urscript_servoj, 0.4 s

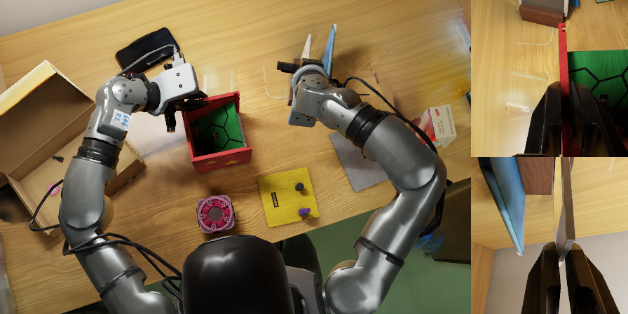R joints -106 -59 104 9 -31 -13 50, 404 -174 131, 59 -16 -79, 27 96 0, 4. L joints -92 45 -77 40 -54 9 -65, 367 30 135, 5 -77 -64, -100 -6 -1, 7. Camera 97 10 942, 19 -3 -98, -15 -99 0
servoj([-1.8467, -1.0328, 1.8065, 0.1556, -0.5410, -0.2355, 0.8658]) # right
rq_move(243) # right
servoj([-1.6081, 0.7791, -1.3525, 0.6939, -0.9465, 0.1544, -1.1417]) # left
rq_move(233) # left

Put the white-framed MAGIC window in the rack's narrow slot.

servoj([-1.8258, -1.0225, 1.8122, 0.1576, -0.5565, -0.2092, 0.8534]) # right
rq_move(255) # right
servoj([-1.5990, 0.7785, -1.3596, 0.6881, -0.9437, 0.1597, -1.1357]) # left
rq_move(255) # left
